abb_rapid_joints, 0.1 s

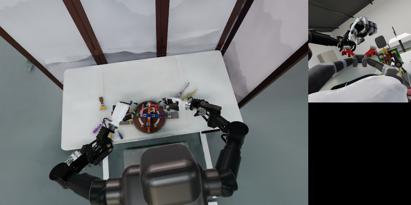R joints 56 -24 12 59 4 32 -8, 422 -26 196, -27 91 31, 81 40 -44, 22, tips -30 132 183, -35 170 191, -34 130 137, -57 133 135, -75 133 133. L joints -25 41 -40 -109 94 23 10, 403 102 245, 19 -87 -45, 74 -17 65, 29, tips 48 128 182, 54 172 190, 48 129 136, 70 130 131, 89 132 128. Camera 40 19 1244, 36 -2 -93, -8 -100 -2
T_ROB_R: MoveAbsJ [56.3,-24.5,12.2,59.2,4.1,32.1,-7.9], vmax, fine, tool0;
T_ROB_R: g_MoveTo 21.7;
T_ROB_R: Set_thumb [-29.8,131.7,183.1];
T_ROB_R: Set_index [-35.2,169.9,191.3];
T_ROB_R: Set_middle [-34.4,130.3,137.1];
T_ROB_R: Set_ring [-57.1,132.6,135.4];
T_ROB_R: Set_little [-75.4,132.6,133.3];
T_ROB_L: MoveAbsJ [-24.8,41.2,-39.9,-108.8,94.4,23.4,9.6], vmax, fine, tool0;
T_ROB_L: g_MoveTo 28.7;
T_ROB_L: Set_thumb [47.6,127.9,181.8];
T_ROB_L: Set_index [54.2,172.0,189.9];
T_ROB_L: Set_middle [47.9,129.1,135.6];
T_ROB_L: Set_ring [69.6,130.2,131.1];
T_ROB_L: Set_little [88.6,132.1,128.1];

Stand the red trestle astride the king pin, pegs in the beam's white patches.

T_ROB_R: MoveAbsJ [58.9,-22.3,11.3,55.0,-4.8,35.8,-3.0], vmax, fine, tool0;
T_ROB_R: g_MoveTo 0.0;
T_ROB_R: Set_thumb [-30.1,130.9,183.4];
T_ROB_R: Set_index [-35.2,170.1,191.3];
T_ROB_L: g_MoveTo 32.9;
T_ROB_L: Set_thumb [47.6,128.1,181.7];
T_ROB_L: Set_index [54.2,171.7,189.8];
T_ROB_L: Set_ring [69.5,130.2,130.9];
